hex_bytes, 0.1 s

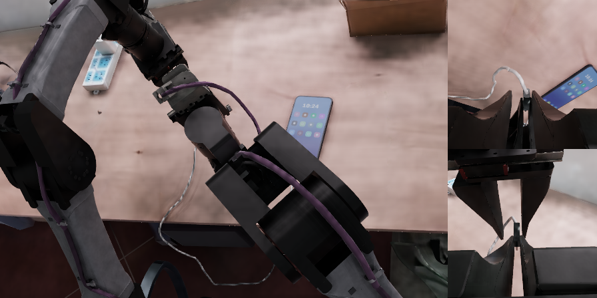R -291 566 488, -43 -10 90, 90 -7 43, 6. L -308 565 510, 4 98 19, 89 -12 44, 22. Camera 716, -32 81 50, 93 37 0

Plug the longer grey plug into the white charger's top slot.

8027FB80280680181BFFF8238077957F77EE7FEBD4
